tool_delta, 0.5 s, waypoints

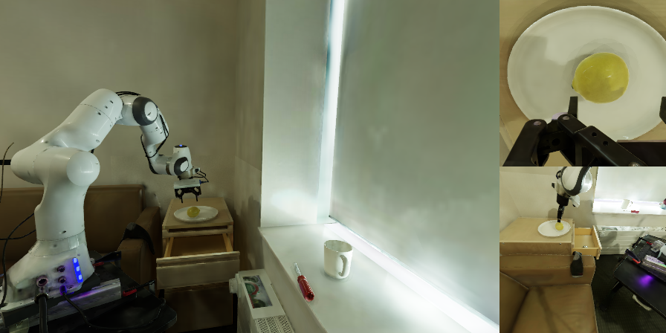R -344 411 1396, 4 96 29, -98 10 -17, 80. Camera 520, 0 14 99, 100 -2 0

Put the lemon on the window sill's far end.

R513482486488488500508
